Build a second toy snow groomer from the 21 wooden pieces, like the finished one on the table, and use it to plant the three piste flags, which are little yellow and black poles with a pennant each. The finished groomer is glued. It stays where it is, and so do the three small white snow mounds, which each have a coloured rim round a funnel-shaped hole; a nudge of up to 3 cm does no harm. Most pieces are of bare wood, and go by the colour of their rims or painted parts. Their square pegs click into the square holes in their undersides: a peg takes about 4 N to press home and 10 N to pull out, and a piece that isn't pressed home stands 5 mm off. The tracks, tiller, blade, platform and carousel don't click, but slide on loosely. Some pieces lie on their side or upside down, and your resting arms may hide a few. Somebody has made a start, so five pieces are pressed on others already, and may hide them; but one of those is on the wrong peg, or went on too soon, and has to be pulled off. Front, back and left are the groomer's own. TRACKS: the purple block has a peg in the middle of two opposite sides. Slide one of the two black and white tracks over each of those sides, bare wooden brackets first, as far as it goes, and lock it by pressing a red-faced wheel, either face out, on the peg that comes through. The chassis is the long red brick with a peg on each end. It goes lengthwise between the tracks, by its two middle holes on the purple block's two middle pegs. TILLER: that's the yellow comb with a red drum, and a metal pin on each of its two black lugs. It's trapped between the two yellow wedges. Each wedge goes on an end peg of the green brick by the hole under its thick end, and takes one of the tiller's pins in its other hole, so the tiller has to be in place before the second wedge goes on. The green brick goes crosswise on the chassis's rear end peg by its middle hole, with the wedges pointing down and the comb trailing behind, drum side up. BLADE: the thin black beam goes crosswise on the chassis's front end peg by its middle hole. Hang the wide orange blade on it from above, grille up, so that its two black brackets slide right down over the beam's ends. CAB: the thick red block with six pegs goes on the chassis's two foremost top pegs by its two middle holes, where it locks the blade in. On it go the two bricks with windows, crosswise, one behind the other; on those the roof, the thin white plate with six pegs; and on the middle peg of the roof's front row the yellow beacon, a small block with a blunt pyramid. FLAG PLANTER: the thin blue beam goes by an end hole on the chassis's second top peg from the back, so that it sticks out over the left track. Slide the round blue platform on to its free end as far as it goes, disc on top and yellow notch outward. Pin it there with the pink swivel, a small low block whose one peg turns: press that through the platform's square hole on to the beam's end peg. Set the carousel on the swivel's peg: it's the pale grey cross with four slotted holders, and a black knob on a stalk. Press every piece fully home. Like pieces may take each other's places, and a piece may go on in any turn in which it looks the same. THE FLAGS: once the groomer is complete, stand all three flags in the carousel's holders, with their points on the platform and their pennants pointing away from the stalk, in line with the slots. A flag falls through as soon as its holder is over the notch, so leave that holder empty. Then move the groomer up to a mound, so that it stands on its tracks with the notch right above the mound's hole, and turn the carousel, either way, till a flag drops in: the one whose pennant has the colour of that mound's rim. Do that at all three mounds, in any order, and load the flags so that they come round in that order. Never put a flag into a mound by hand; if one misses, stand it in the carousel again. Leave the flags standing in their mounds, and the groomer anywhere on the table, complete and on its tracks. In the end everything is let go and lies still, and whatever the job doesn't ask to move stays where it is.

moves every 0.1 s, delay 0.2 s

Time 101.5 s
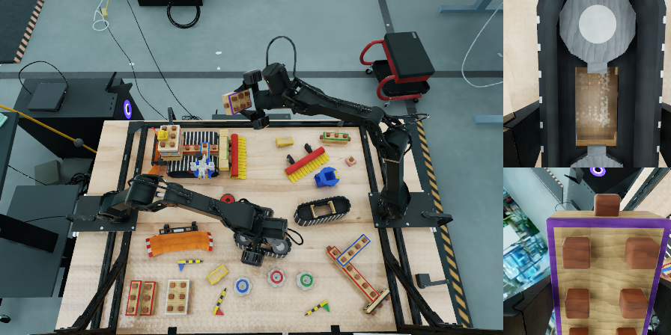C565 R491696401422551536518574435063 L512747297525597494474501403067

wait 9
L500492500
L500485500
L500474502500499499490
L500468504
L502460516500493495490
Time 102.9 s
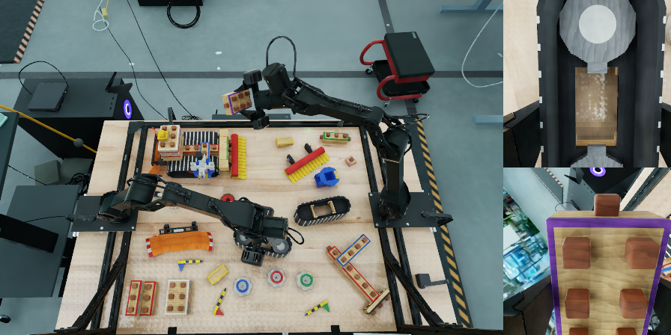C565 R491696401422551536518574435063 L512742297526597494474501403067

L504455527501488491490
L503454539501483487490
L502454546501480485490
L498458550501478484490
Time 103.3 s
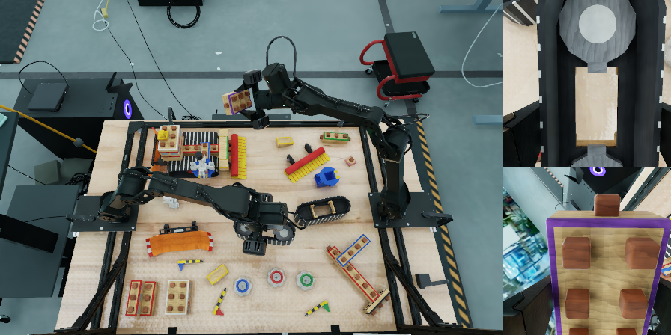C565 R491696401422551536518574435063 L513725306537593499488504401067

L495460552501477483490
L490462553501476482490
L486463554501475481490
L481466554500475480490
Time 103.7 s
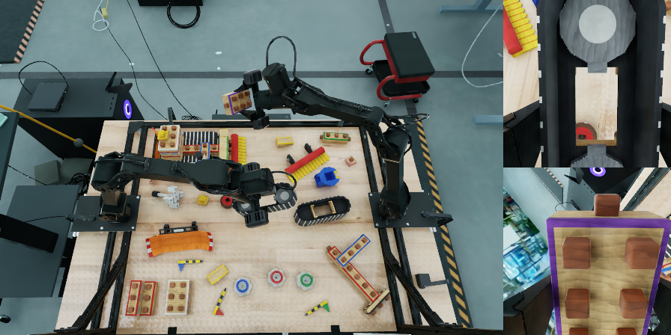C565 R491696401422551536518574435063 L513710324553584513517505402067

L477469553500475479490
L472471552500474478490
L468473551500474478490
L463477550500474477490
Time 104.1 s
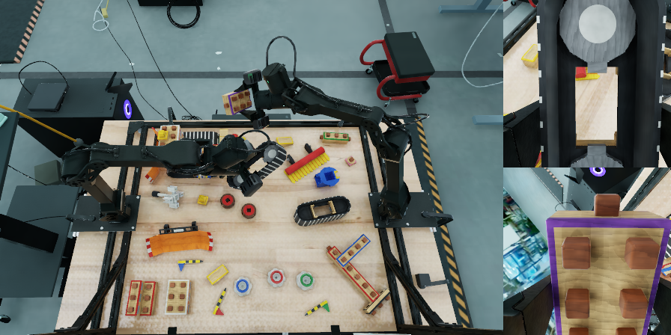C565 R491696401422551536518574435063 L505697346566566535550495413067

L459479549500474475490
L455484547500475474490
L454486546500475474490
L461493541501478477490
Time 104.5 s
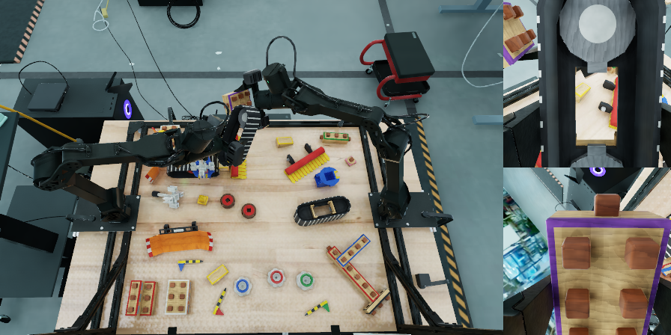C565 R491696401422551536518574435063 L489686368567540562574471440067

L468498538501481479490
L486503530500488486490
L499505524500494492490
L504505512500498497490
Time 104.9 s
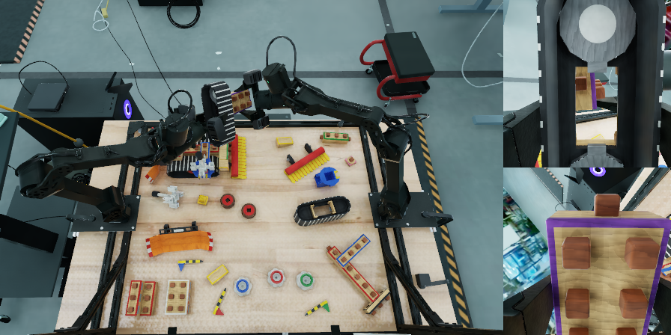C565 R491696401422551536518574435063 L477685384557522579576449460067

L501502505
hold
hold
hold
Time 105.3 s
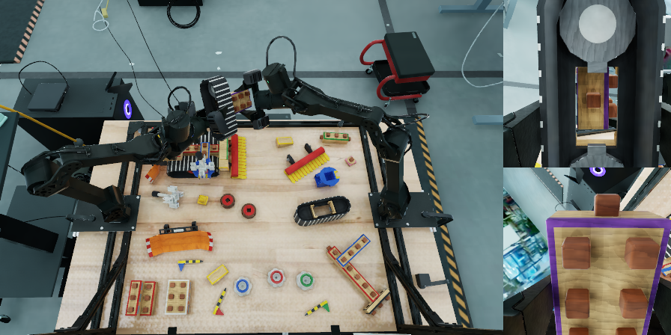C565 R491696401422551536518574435063 L478686387556521580576447461067

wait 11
L502501501
L504502503
L505502504
L504502504
L503502504
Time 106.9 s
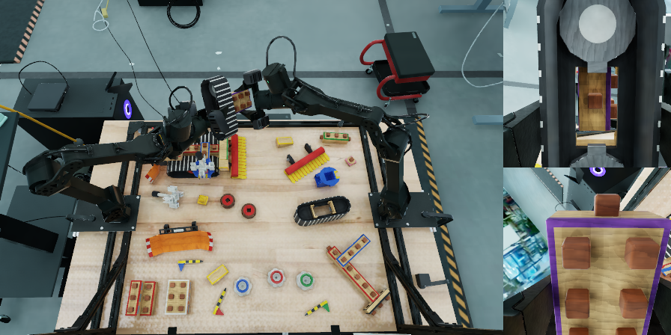C565 R491696401422551536518574435063 L479687388556521580576447461067

L503502504
L505503505
L506504506
L503502504
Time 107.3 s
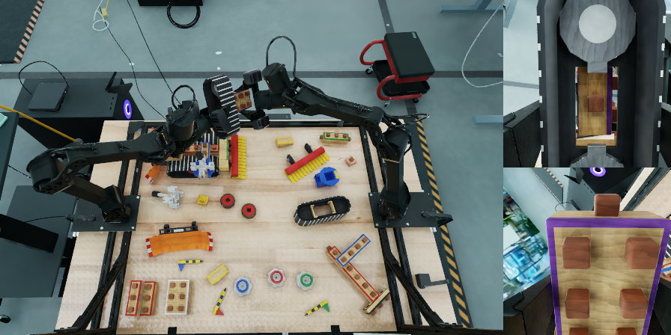C565 R491696401422551536518574435063 L480688389556521580576447461067

hold
hold
hold
hold
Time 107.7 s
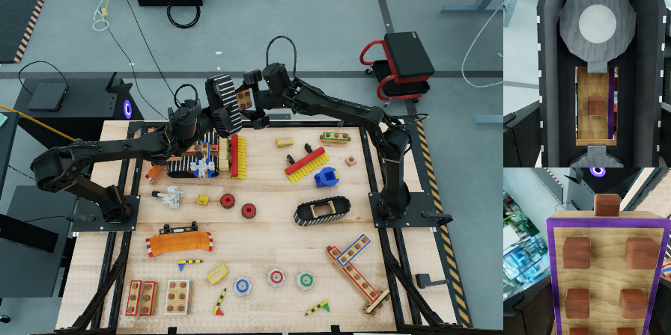C565 R492696401422551536518574435063 L481688390556521580576447461067

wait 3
L503501502
L506502505
L507504506
L507504506500499501490
L504503504
L502501502
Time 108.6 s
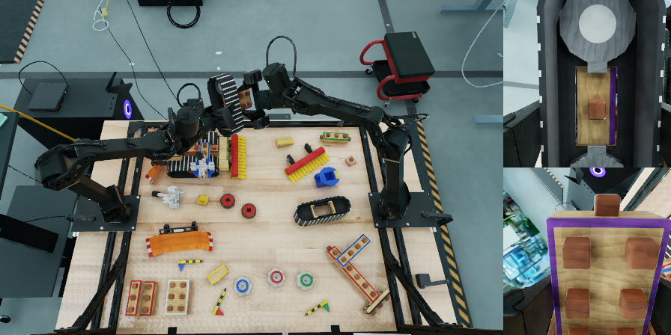C565 R492696401422551536518574435063 L483690393555521581576447462067

hold
hold
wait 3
L500500500500500500514
L500500500500500500514
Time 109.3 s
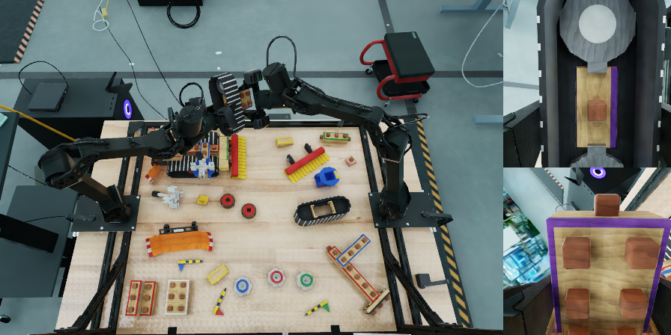C565 R492696402422551537518574435063 L484690393555522581577448462067

L500499500500500500512
hold
hold
hold
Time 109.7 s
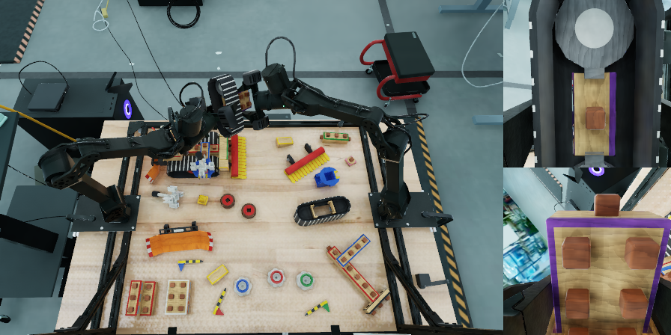C565 R491696401422551535518574435063 L484690393555521581576448462079

hold
L495499493
L491497487
L486496478
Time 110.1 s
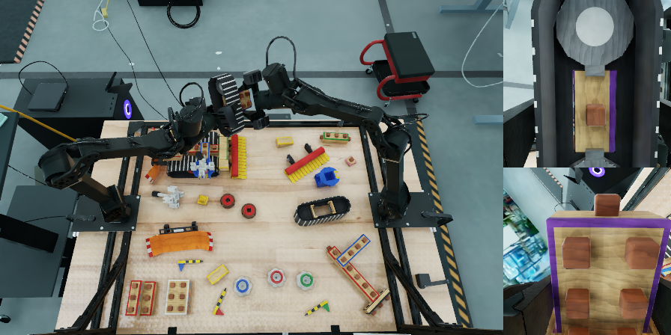C565 R491696401422551536518574435063 L484690393555521581576448462079

L482495473
L487497483
L496499495
hold
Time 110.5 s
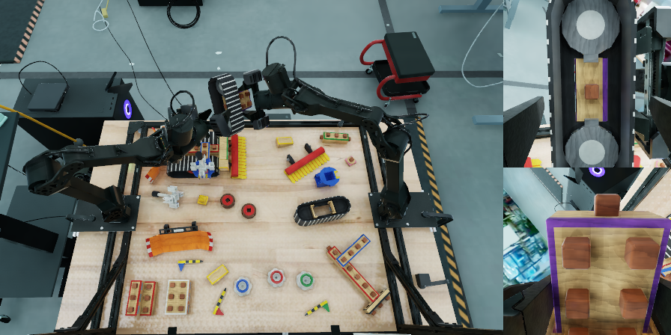C565 R491696401422551536518574435063 L478688384555521581576448461079

hold
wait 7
L506495492502505511493
L513491483503510523493
L518495479504514530495
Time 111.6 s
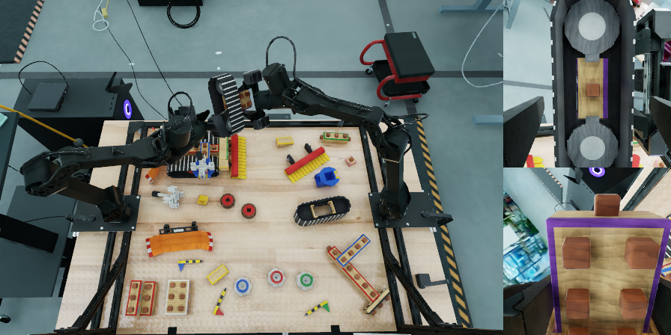C565 R491696401422551536518574435063 L478686383555522580577451460077

L518502479504516532500
L517509479505517533500
L516511478505518533500
L514515477504519532500
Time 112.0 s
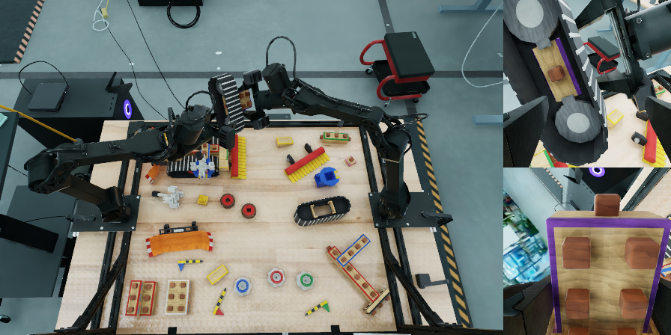C565 R491696401422551536518574435063 L484686375558541571581485443073

L512516477504521531500
L509519477504522530500
L507520476504522530500
L505522475504523529500
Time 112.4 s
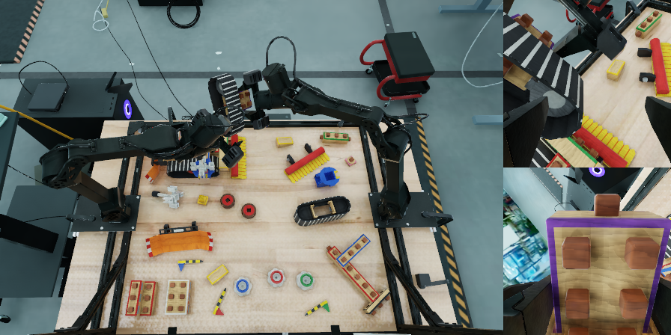C565 R491696401422551536518574435063 L490692366553561558560521423073

L504523475503524529500
L503524475502524528500
L501525474501525528500
L499527474501525527500
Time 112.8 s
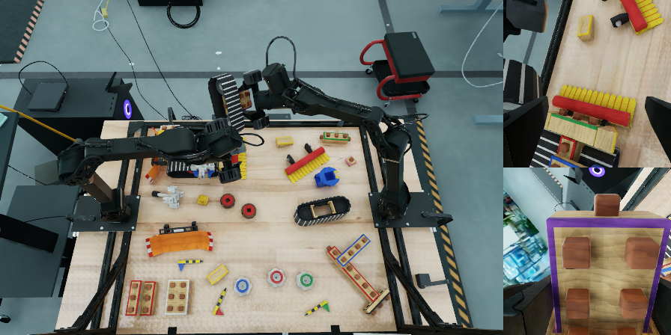C565 R491696401422551536518574435063 L491701356542578546519542411073

L497528475500526527500
L495529474499527526500
L494530474499527526500
L493532474498527526500
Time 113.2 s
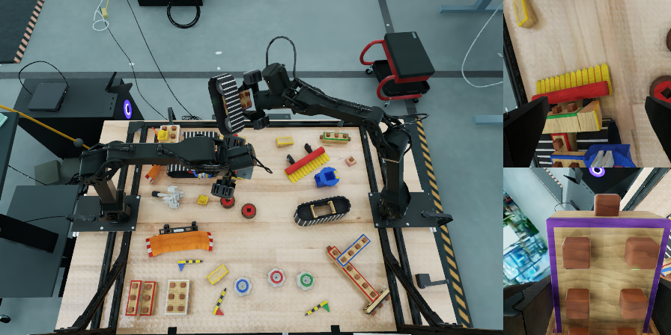C565 R491696401422551536518574435063 L490712346524591534471541413073

L491533475497527526500
L489534478495525524500
L489535480495524522500
L492530487496517515500
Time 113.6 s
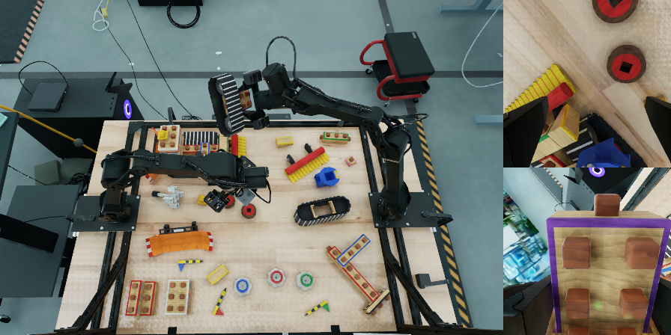C565 R491696401422551536518574435063 L486727334498597525426515434073

L494526493498511510500
L496514497499504504500
L499505499
hold
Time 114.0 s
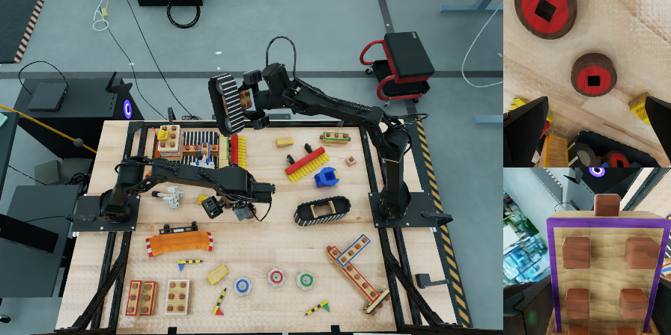C565 R491696401422551536518574435063 L483737330486596523415500447072

hold
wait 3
L499511503500502500500
L498522506499504501500
L497527508499503501500
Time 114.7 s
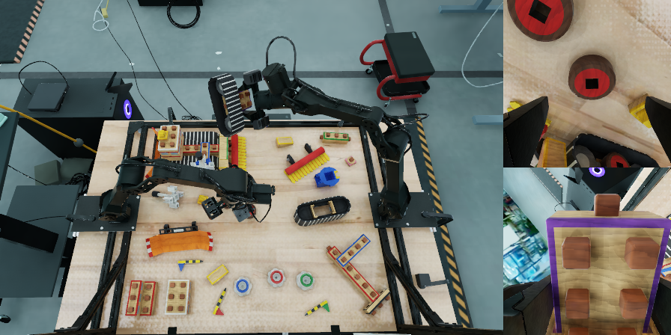C565 R491696401422551536518574435063 L483737331487597523415501447072

L497526506
L497522505
L497519504
L498514503
